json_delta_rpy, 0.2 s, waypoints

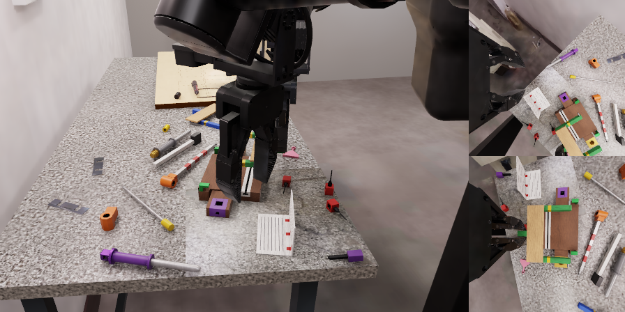R 278 -41 93, -3 1 -100, 4 -100 -1, 16. L 311 276 180, 1 -1 -100, -50 -87 0, 61. Camera 242 755 499, 16 -86 -48, -98 -18 0

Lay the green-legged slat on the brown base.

{"right": {"position": {"x": 3.2, "y": 10.0, "z": -10.1}, "rotation": {"roll": -0.8, "pitch": -0.4, "yaw": 1.0}, "grip": 0.00}, "left": {"position": {"x": -0.2, "y": -0.1, "z": -0.1}, "rotation": {"roll": -0.1, "pitch": 0.1, "yaw": 0.0}}}
